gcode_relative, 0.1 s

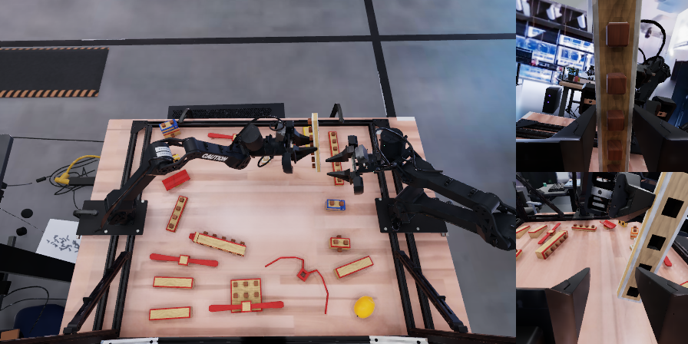R 104 -210 179, 3 95 -30, 100 -4 -3, 40. L 158 -156 221, -7 -98 21, -96 12 23, 31. Camera -301 15 1024, 42 0 -91, -1 -100 0

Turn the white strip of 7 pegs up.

T1 G91 G1 X-6.5 Y1.5 Z0.5 A-0.8 B-2.3 C1.4 S40.1
T2 G91 G1 X0.0 Y0.0 Z0.0 A0.0 B0.0 C0.0 S0.0
